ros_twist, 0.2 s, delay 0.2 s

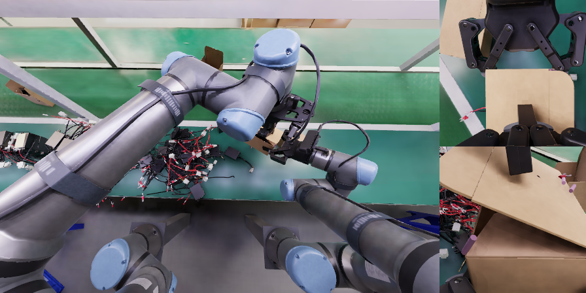R 430 -224 193, 49 76 -42, 84 -54 0, 75. L 433 -207 282, -3 -29 -96, -84 53 -13, 0. Camera 202 -32 748, 33 2 -94, 3 -100 -1

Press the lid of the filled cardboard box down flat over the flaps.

right_twist: {linear: {x: 0.000, y: 0.000, z: 0.000}, angular: {x: 0.00, y: 0.00, z: 0.00}}
right_gripper: {position: 0.035}
left_twist: {linear: {x: -0.015, y: 0.000, z: -0.050}, angular: {x: 0.00, y: 0.00, z: 0.00}}
left_gripper: {position: 0.000}
